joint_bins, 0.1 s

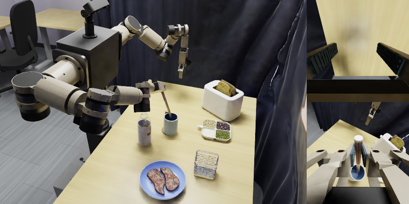R joints 0 83 153 78 -22 15 -101, 365 62 278, 0 84 -55, 92 22 33, 12. L joints -139 -64 125 -116 -58 127 -59, 388 443 175, 1 -3 -100, 2 -100 3, 76. Camera 706 -1010 968, -28 78 -56, 94 34 0

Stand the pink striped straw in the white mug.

125 128 128 127 127 127 126 0 126 132 132 128 126 124 127 255
